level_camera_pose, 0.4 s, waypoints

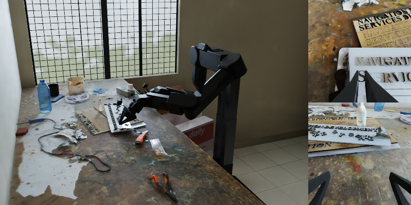R -106 734 2013, -87 37 -32, -34 -1 94, 99. L -192 727 1652, -67 73 -15, -23 -2 97, 10. Camera 777, 0 34 94, 100 0 0
R473684753413537468466499594099 L452682663433573485477498597010

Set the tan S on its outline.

L452682666433573485475498597007
